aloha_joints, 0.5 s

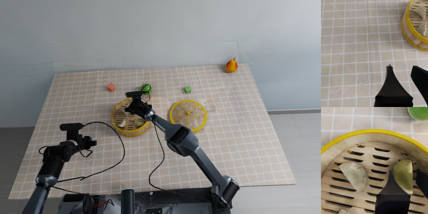R joints 44 146 -131 -20 59 46, 471 62 49, 47 4 -88, 9 -100 0, 40. L joints 0 54 -36 -1 41 1, 248 292 167, 56 -2 -83, -2 -100 0, 34. Camera -89 -42 933, 54 -2 -84, -6 -100 -2
[0.005, 0.951, -0.633, -0.022, 0.710, 0.019, 0.34, 0.771, 2.543, -2.293, -0.354, 1.023, 0.799, 0.40]

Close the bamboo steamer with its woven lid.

[0.005, 0.951, -0.633, -0.022, 0.710, 0.019, 0.35, 0.766, 2.445, -2.203, -0.346, 1.025, 0.773, 0.42]
